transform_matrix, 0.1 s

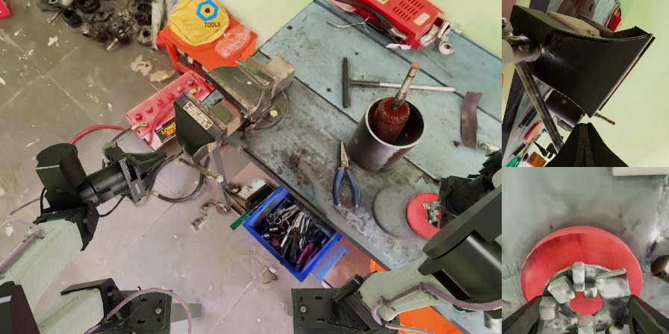R 189 -457 51, -1 0 -100, -98 22 1, 57. L 289 139 150, 60 -73 -32, 56 10 83, 0. Camera 9 -47 816, 36 1 -93, -1 -100 -1
right matrix: -0.216 -0.976 -0.008 0.189 -0.976 0.216 0.002 -0.457 0.000 0.008 -1.000 0.051; gripper: 0.057
left matrix: 0.574 0.556 0.602 0.289 0.674 0.098 -0.732 0.139 -0.466 0.826 -0.318 0.150; gripper: 0.000

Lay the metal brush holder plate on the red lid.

right matrix: -0.214 -0.977 -0.001 0.194 -0.976 0.214 -0.030 -0.454 0.029 -0.005 -1.000 0.055; gripper: 0.016
left matrix: 0.574 0.556 0.602 0.289 0.674 0.098 -0.733 0.139 -0.466 0.826 -0.318 0.151
